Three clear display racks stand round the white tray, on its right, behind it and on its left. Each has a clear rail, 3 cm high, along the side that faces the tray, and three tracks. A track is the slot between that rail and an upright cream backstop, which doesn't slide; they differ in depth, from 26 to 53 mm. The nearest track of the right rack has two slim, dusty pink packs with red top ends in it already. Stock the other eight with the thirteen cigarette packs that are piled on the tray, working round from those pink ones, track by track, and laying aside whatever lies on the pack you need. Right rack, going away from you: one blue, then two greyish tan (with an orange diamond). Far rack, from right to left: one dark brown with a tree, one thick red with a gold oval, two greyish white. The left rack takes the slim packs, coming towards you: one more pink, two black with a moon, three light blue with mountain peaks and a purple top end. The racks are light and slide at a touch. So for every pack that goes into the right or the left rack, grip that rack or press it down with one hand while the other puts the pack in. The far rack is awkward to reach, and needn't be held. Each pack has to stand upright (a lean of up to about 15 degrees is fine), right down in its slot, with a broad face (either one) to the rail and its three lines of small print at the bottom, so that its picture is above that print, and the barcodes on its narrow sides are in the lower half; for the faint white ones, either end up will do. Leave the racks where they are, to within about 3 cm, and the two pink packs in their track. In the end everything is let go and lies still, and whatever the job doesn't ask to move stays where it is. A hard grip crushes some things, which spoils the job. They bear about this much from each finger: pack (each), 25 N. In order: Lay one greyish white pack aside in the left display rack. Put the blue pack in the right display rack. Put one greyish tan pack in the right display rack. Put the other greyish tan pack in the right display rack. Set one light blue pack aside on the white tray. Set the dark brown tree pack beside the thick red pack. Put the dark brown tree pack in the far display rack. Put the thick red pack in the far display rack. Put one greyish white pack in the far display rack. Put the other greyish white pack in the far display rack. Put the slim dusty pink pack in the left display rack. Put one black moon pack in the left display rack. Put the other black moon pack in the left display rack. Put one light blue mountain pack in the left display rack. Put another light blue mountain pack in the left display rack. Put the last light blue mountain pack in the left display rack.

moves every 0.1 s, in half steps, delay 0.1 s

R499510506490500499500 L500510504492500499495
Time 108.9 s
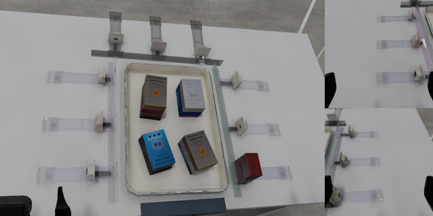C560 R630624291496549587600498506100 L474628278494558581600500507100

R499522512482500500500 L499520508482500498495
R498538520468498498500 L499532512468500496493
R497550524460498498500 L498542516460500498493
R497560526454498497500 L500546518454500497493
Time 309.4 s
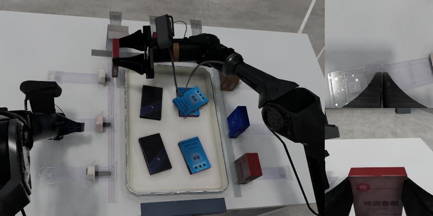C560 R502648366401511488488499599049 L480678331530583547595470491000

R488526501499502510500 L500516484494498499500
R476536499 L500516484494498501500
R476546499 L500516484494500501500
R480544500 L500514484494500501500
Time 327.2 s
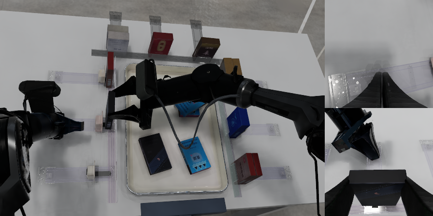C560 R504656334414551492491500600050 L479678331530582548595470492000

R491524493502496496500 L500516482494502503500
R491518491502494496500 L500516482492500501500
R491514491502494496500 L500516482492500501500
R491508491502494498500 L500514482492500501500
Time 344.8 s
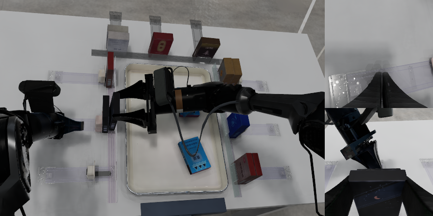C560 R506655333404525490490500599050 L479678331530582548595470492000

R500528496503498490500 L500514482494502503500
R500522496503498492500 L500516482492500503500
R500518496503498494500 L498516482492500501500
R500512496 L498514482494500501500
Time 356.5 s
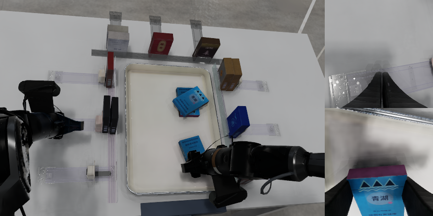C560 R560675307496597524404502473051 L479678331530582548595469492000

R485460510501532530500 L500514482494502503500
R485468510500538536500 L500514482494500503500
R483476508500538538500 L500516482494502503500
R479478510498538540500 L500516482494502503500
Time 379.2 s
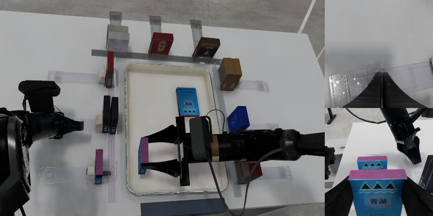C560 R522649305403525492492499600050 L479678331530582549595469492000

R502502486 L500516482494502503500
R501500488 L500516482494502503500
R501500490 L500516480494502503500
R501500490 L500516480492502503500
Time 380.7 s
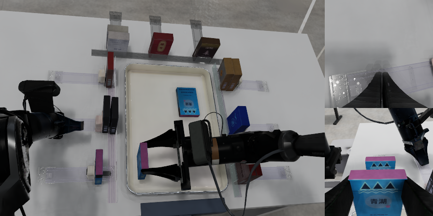C560 R521650302404524488488501599050 L479678331530582548595469492000

R433492505502502520500 L500516480494502503500
R435490505504504521500 L498516480494502503500
R441492505504504519500 L500516482494502503500
R449502506503504510500 L500516482492500503500
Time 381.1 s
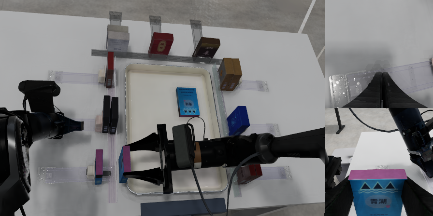C560 R512651300402516487487501599050 L479678331530582549595470492000

R453512507504504504500 L500516480492502501500
R467508508 L500516480492500501500
R479516510 L500514482494500503500
R487522513504504498500 L500514482494502503500
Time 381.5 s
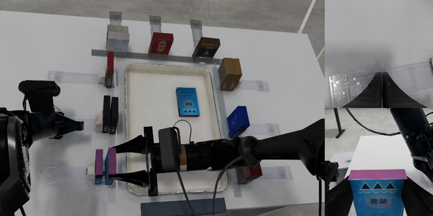C560 R506653299402513487487500599050 L479678331530582548595470492000

R488520513 L500516482492502503500
R489514511504504498500 L500516480492500503500
R489510511 L500516482494500501500
R491510511504502498500 L498516480494502503500
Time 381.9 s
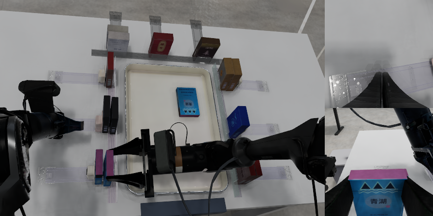C560 R505658300402515488488501599050 L479678331530582548595469492000

R493512511 L498516480494502503500
R493512511504502498500 L500516480492502503500
R493512509 L502514480492502501500
R493508509504502498500 L502514482492500501500
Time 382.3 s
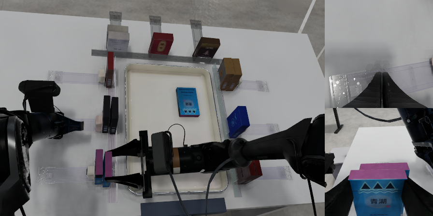C560 R505660300402517488488501599050 L479678331530582548595470492000

R493502509 L502516482494500503500
R493498509 L500514482494502503500
R495498509 L500516480494502503500
R495498509 L498516480494502503500
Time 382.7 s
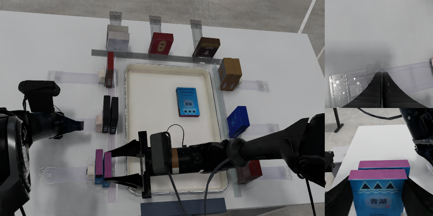C560 R504661300402517487487501599050 L479678331530582548595469493000

R495498509 L500514482494502503500
R497498506 L500514482494502503500
R500498504 L500516480492502503500
L500516480492502503500
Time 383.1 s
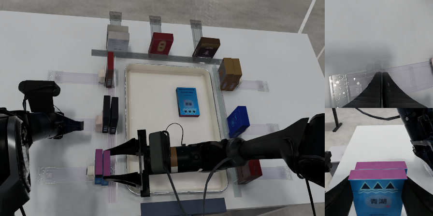C560 R504661301402517488488499599050 L479678331530582549595469492000

L500514482494500503500
L500514482494500503500
L500516482494502503500
L498516480492502503500
L498516480494500503500
R500504500 L500514482494500501500
R500510500 L500514482494502503500
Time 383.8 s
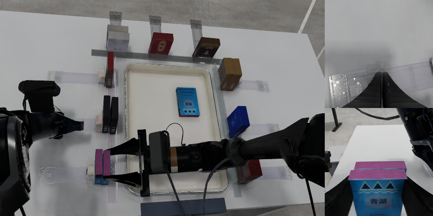C560 R504661301402517489488499599050 L479678331530582549595469492000

R500508502500500500533 L500516480492502503500
R500506500500500500533 L500516480492502503500
R500504500500500500521 L500514482494500503500
L500514482494500503500
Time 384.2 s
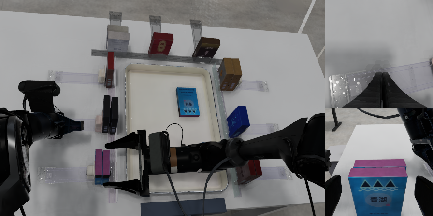C560 R504662301402517489488499599080 L479678331530582549595469492000

L500516482494502503500
L498516480492502503500
L498514480492502503500
R522492502 L500514482494500501500
R546482505502500500500 L500514482494500503500
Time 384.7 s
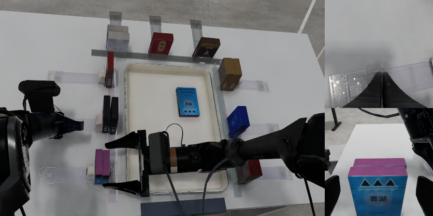C560 R504662301402518489488499599082 L479678331530582548595469492000

R562482503513496491500 L500514482494502503500
R568486504526494485500 L500516480494502503500
R552500502534490480500 L500516480494502503500
R540518502541488474500 L500516480494502503500
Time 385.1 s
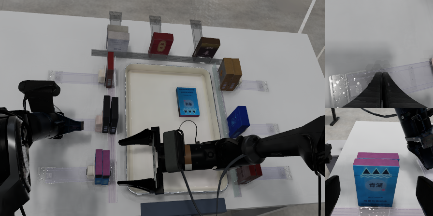C560 R512659302403522490487492599082 L479678331530582548595470492000

R529526507541488472496 L500514480494502503500
R527528509544488471500 L500516480492502501500
R525526513543488473500 L500516480492502501500
R522524519543488473500 L500514482494500501500
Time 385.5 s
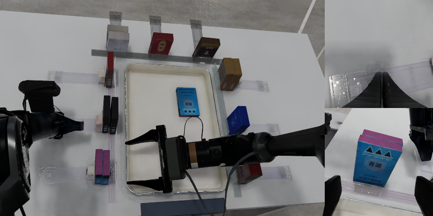C560 R516662303408538490478473594079 L479678331530582548595470492000

R520520522543488473500 L502514482494500503500
R519514526545490475500 L502516482494500503500
R519510528545488475500 L500516480492502503500
R517508530545488475500 L498516480492500503500
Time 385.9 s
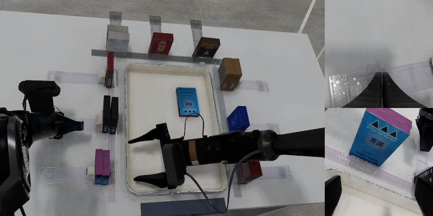C560 R519665307415552494467456583079 L479678331530582549595470492000

R517506532545488475500 L498514482492500503500
R518504534545488475500 L498514482494500503500
R520502534545488473500 L498514482494500503500
R520500536545488473500 L498514482494502503500
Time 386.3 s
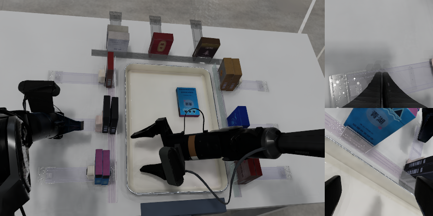C560 R521667312423564503455443569079 L479678331530582549595469493000

R522498537543488473500 L500516480494502503500
R524496539543488473500 L500516480494502503500
R528494541544488471500 L500514482494502503500
R530492542544488469500 L500516480494502503500
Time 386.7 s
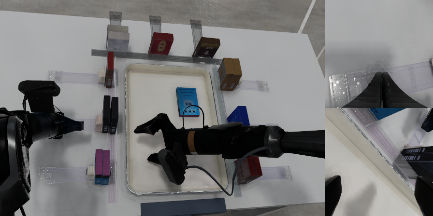C560 R524667317432572513442437551079 L479678331530582549595469493000

R532492542542490468500 L500516480492502503500
R534492542542490468500 L500514482492502503500
R537492542542490466500 L500514482492502503500
R539490545540490466500 L500516480494502503500
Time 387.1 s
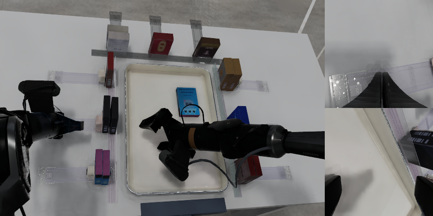C560 R529668323444579525428439533079 L479678331530582548595469493000

R541490543538490464500 L500516480494502503500
R544490541538490462500 L500514482494502503500
R548490538535492462500 L500516482494502503500
R552490538535494462500 L500516480494500503500
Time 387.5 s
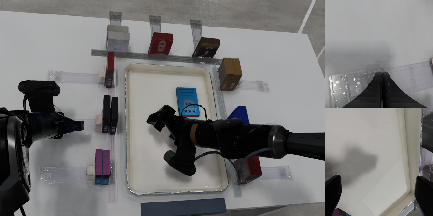C560 R535668328458582538415449516079 L479678331530582548595469492000

R554490538535492460500 L500516480494502503500
R556490539535492460500 L500516480492502503500
R558492537533492457500 L498514482492500503500
R560494535531492457500 L498514482492500501500
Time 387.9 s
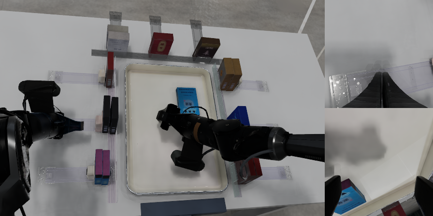C560 R542668333472582550406466504079 L479678331530582549595469492000

R561498531527492457500 L498516482494500503500
R555502526525494459500 L500516482494502503500
R548504523520494464500 L502514482494502503500
R540510521515496472500 L500516480494502503500
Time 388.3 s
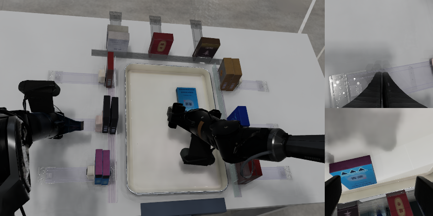C560 R549668338486579560401485496079 L479678331530582548595469492000

R532514518513496477500 L500516480494502503500
R526514515510498483500 L500516480494502503500
R524512515508498485500 L500516480492502503500
R524512515508500487500 L500514480492502503500
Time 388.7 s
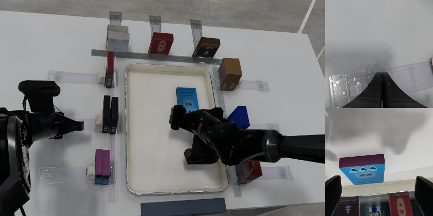C560 R552670340491577563400495491079 L479678331530582549595470492000

R526512517508502487500 L500514482492500501500
R526510515508502487500 L500514482494500503500
R523506513507502491500 L500514482494502503500
R519502508505502492500 L500516482494502503500
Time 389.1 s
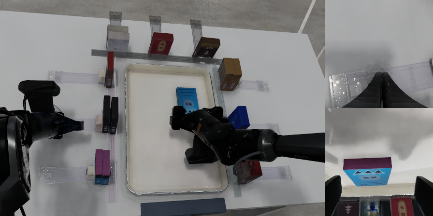C560 R553672341493576565401500490079 L479678331530582548595469493000

R517502506505504494500 L498516480494502503500
R517502506505504494500 L500514482494502503500
R517502506505504494500 L500516480494502503500
R511500505 L500516480494502501500
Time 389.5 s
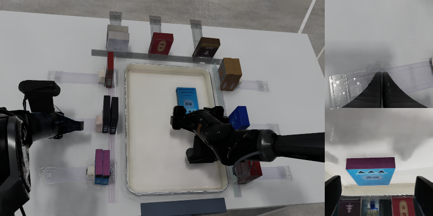C560 R554672342495575566401502490079 L479678331530582548595470492000

R508500503 L500516480494502503500
R504500500 L502516480492502503500
L502516480492500501500
L500514480492500501500
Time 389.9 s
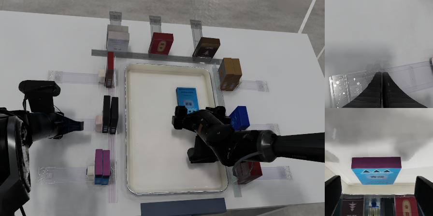C560 R555672342497574567400503491079 L479678331530582548595470492000

L500514482494500501500
L500516482494500501500
L500514482494502503500
R499508506 L502516480492502503500
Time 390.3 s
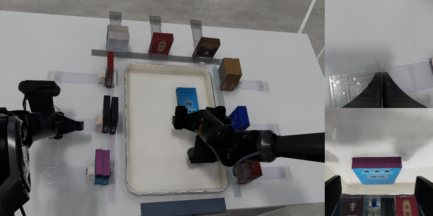C560 R555672342497574567400503491079 L479678331530582548595470492000

R499516512 L502516480492502503500
R498520516 L500514482494500501500
R496520518 L498514482494500503500
R490514515 L500514482494502503500
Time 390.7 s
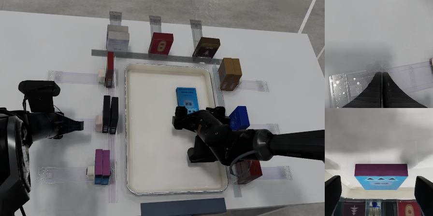C560 R557675344498574567400505492079 L479678331530582549595469492000

R486510515 L500516480492502503500
R487504509 L500516480492502503500
R487500505 L500514482494502503500
R488498503499500506495 L500514482494502503500
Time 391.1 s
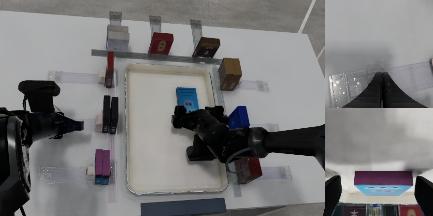C560 R557677345499574567400506492079 L479678331530582548595469492000

R488498503499500506495 L500514482494502503500
R490498503500500504493 L500514482494500503500
R490498503500498504493 L500516482494500503500
R492498501500498504493 L498516482494502503500
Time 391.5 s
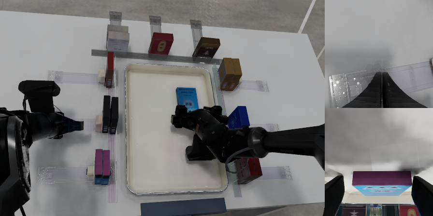C560 R556677346498574567400504492071 L479678331530582548595469492000

R494498499498500502493 L498516480494502503500
R496498500500500502493 L500514480492502503500
R498498500500500500493 L500514480492502503500
R500500498500500500493 L500514482494500503500
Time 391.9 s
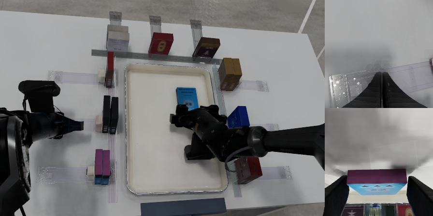C560 R555677346497574567400503492061 L479678331530582548595469492000

R500500500500500500493 L500516482494502503500
R500500500500500500493 L500516482494502503500
R500500500500500500493 L500516480494502503500
R500500500500500500495 L500516480494502503500
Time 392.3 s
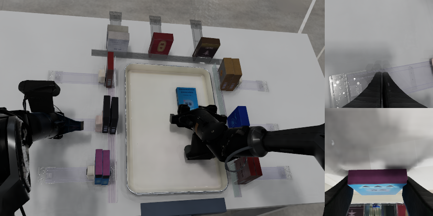C560 R555677346497574567400503492051 L479678331530582548595469492000

L500516480494502503500
L500516480492502503500
L500516480492500503500
R502478498498502500495 L500514482492500501500
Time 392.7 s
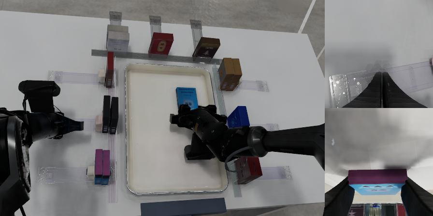C560 R555677346497574567400503492050 L479678331530582549595470492000

R502454496498504502506 L498514482494500503500
R497442488491512511500 L498514482494500503500
R492438481486520521500 L500514482494502503500
R485452472479526528500 L500516480494502503500
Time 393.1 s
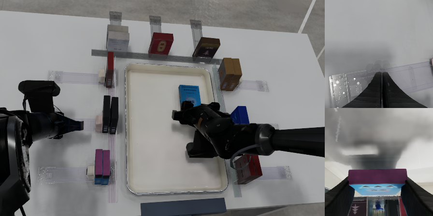C560 R556671345498576565400500496050 L479678331530582548595469493000

R480464466474528531500 L500516480494502503500
R474474459472526533500 L500516480494502503500
R469478456472524533500 L500514480492502503500
R465480454470522535500 L500514482492502503500
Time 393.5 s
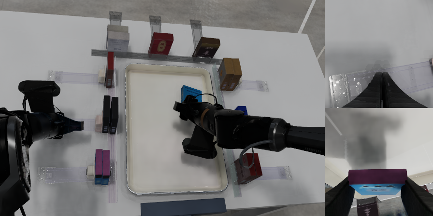C560 R554666341495584554402485514050 L479678331530582549595469492000

R461482453470522535500 L500516482492500503500
R457480451470522537500 L500516482494502503500
R453480452470522537500 L498516480494502503500
R449478452470520537500 L498514482494502503500
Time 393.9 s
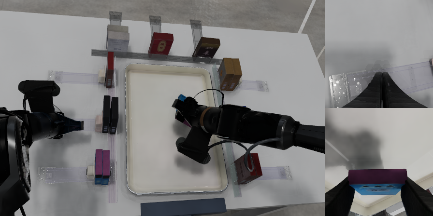C560 R549664334487590541409473532050 L479678331530582548595469493000

R445474452470520537500 L500516480494502503500
R443472451468518537500 L500516480494502503500
R441470451467518539500 L500516480494502503500
R441468451467518539500 L500516480492502503500
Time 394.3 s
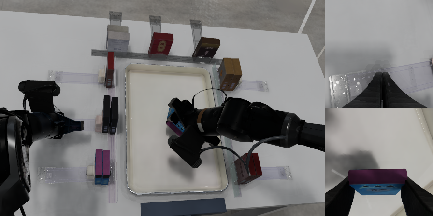C560 R543662327476593527420465549050 L479678331530582548595470492000

R443464453467520539500 L502516480492502503500
R443462453468520537500 L500514482494500501500
R443460453468520537500 L500514482494500501500
R443460455468520537500 L500514482494500503500
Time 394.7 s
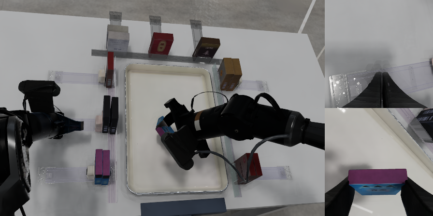C560 R535659320462591513433463565050 L479678331530582548595469492000

R445460456468520537500 L502516480492502503500
R448460458468520537500 L500516480492502503500
R450460460466520534500 L498516480494500503500
R456464461466520532500 L498514482494500503500
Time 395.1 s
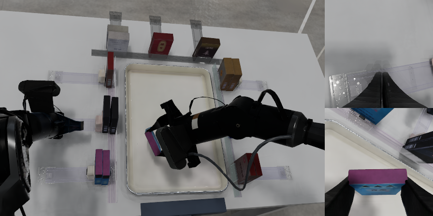C560 R528655313447585502449466579050 L479678331530582548595469492000

R462468462464522530500 L500516480494502503500
R475476473475516521500 L500516480492502503500
R479480475478516520500 L500516480492502503500
R482482478478516518500 L500516480494502503500
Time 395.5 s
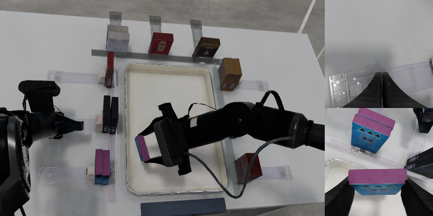C560 R523651308436576494462475589050 L479678331530582549595469492000

R484482478478514518500 L500514482494500503500
R486482480478516516500 L500514482494500503500
R488484483478516516500 L500516480492500503500
R488486483476518515500 L498516480492500503500
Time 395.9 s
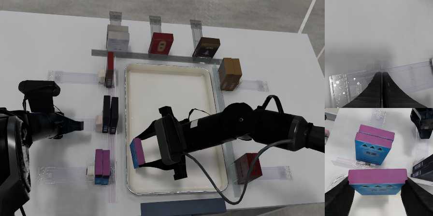C560 R520650305429570491472484595050 L479678331530582549595469492000

R491488487483512510500 L498516482494500503500
R494490485481516512500 L498514482494500503500
R494494483474522513500 L498516480492502503500
R496494485479518512500 L498516480492500503500
